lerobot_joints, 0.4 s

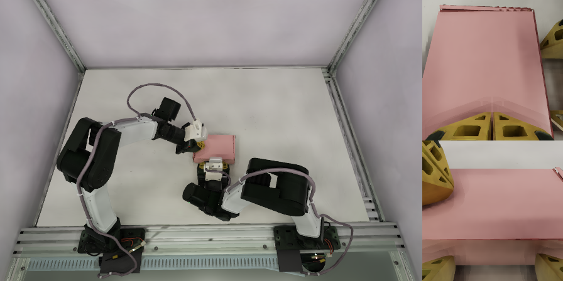R joints 73 118 42 26 68 46, 253 -19 23, 95 -4 -30, -4 -100 1, 56. L joints -26 110 63 -18 44 56, 312 24 53, -4 -76 -65, -100 4 1, 0. Camera -112 -5 852, 49 -1 -87, -2 -100 0
{"right_j1.pos": 72.6, "right_j2.pos": 117.8, "right_j3.pos": 41.8, "right_j4.pos": 25.8, "right_j5.pos": 67.9, "right_j6.pos": 46.2, "right_grip.pos": 60, "left_j1.pos": -25.7, "left_j2.pos": 109.7, "left_j3.pos": 63.1, "left_j4.pos": -18.5, "left_j5.pos": 44.5, "left_j6.pos": 56.0, "left_grip.pos": 0}

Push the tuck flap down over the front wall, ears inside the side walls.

{"right_j1.pos": 72.5, "right_j2.pos": 118.2, "right_j3.pos": 41.9, "right_j4.pos": 26.0, "right_j5.pos": 67.1, "right_j6.pos": 46.2, "right_grip.pos": 61, "left_j1.pos": -25.8, "left_j2.pos": 109.1, "left_j3.pos": 64.1, "left_j4.pos": -20.1, "left_j5.pos": 44.2, "left_j6.pos": 55.9, "left_grip.pos": 0}
